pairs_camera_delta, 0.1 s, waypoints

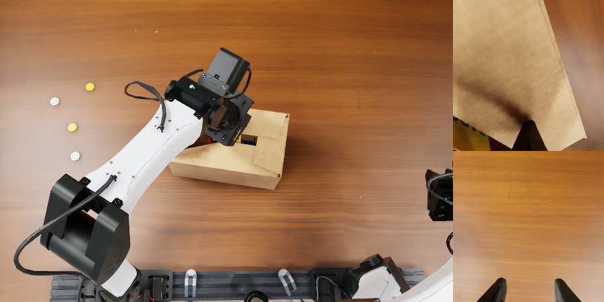R 406 47 727, -3 -54 84, 100 -2 2, 35. L 34 -60 810, 39 9 92, 51 -85 -13, 0. Camera 896, 0 -30 -95

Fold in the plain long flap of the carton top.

R: position x=+0 y=+0 z=+0 rotation rx=-0.2 ry=-0.3 rz=-0.5 grip=+1 | L: position x=-1 y=+8 z=+14 rotation rx=-1.4 ry=-1.6 rz=+0.9 grip=+1
